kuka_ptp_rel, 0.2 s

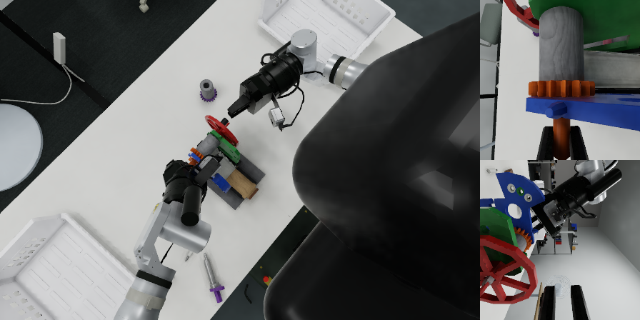R joints -31 -31 8 -64 -127 77 69, 360 -98 247, 15 99 0, -4 0 100, 18. L joints -48 56 -63 -111 22 42 103, 364 91 153, 47 -41 -78, -86 -2 -51, 16. Camera 170 86 932, 13 -14 -98, -75 -66 0

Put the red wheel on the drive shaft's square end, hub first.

R: PTP_REL {A1 0.13, A2 -0.87, A3 0.90, A4 -1.14, A5 0.19, A6 -1.36, A7 2.52}
R: GRIP(17.1)
L: GRIP(0.0)
